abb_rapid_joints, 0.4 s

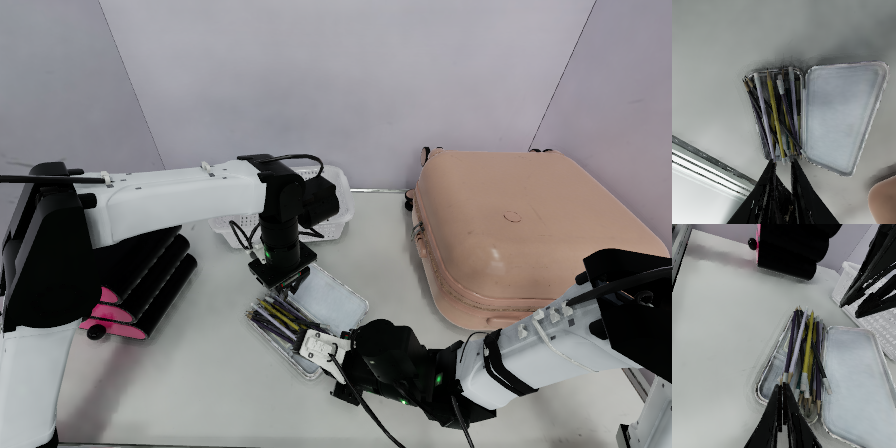R joints 71 111 43 37 9 -16, 175 35 59, 42 76 -50, 90 -30 31, 0. L joints -48 123 108 -76 0 -93, 271 97 115, -2 1 -100, 70 -71 -2, 14. Camera -88 6 601, 75 0 -66, 2 -100 2
T_ROB_R: MoveAbsJ [71.5,110.7,43.2,37.5,9.4,-16.1], vmax, fine, tool0;
T_ROB_R: g_MoveTo 0.0;
T_ROB_L: MoveAbsJ [-48.3,123.2,107.7,-76.3,0.3,-92.9], vmax, fine, tool0;
T_ROB_L: g_MoveTo 14.4;

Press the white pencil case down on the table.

T_ROB_R: MoveAbsJ [71.5,115.9,45.3,41.0,5.3,-18.2], vmax, fine, tool0;
T_ROB_L: MoveAbsJ [-51.7,117.5,91.5,-65.5,2.5,-103.1], vmax, fine, tool0;
T_ROB_L: g_MoveTo 13.2;
